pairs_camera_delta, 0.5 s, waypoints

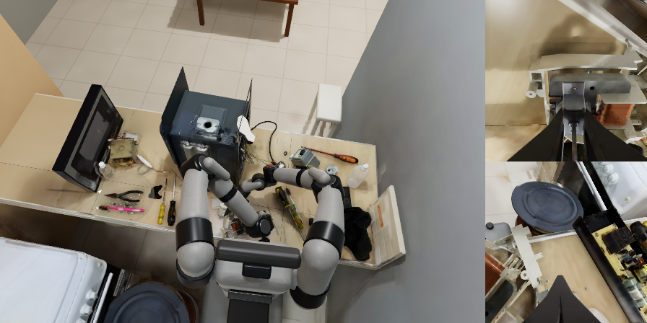R -68 209 1194, -57 78 24, -82 -56 -12, 0. L 13 251 1204, -47 23 85, -83 21 -51, 15. Camera 1242, 2 -46 -89

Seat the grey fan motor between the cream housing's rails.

R: position x=+0 y=+0 z=+0 rotation rx=+0.1 ry=+0.0 rz=-0.1 | L: position x=+1 y=+7 z=+9 rotation rx=-0.1 ry=+0.5 rz=+0.1 grip=-15
